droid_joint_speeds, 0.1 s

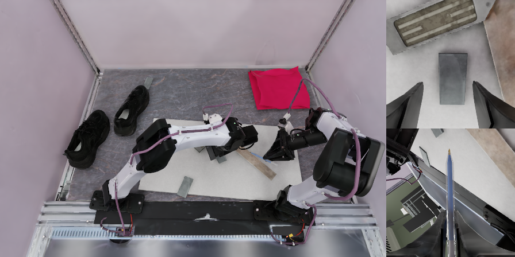R joints -20 90 52 -74 -46 -16, 172 -247 116, -2 77 -64, -22 -63 -75, 9. L joints -65 131 107 -68 -30 -95, 221 -70 45, 43 25 -87, 48 -87 -1, 60. Camera -139 -13 851, 49 5 -87, 6 -100 -3

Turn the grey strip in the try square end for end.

[0.00, 0.00, 0.00, 0.00, 0.00, 0.00, 1.00, 0.00, -0.19, -0.25, 0.32, -0.02, 0.56, 0.26]
